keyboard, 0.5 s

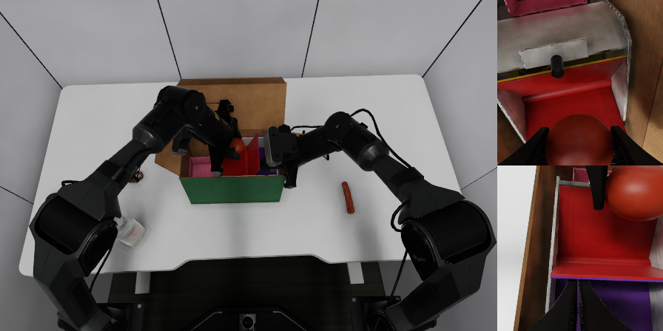R 39 708 332, -66 75 3, -6 -9 99, 0. L -30 679 365, 39 92 11, 10 -16 98, 40. Camera 880, 0 91 42, 100 0 0

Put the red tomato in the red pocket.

L> d4 f30 k1 e1 z14
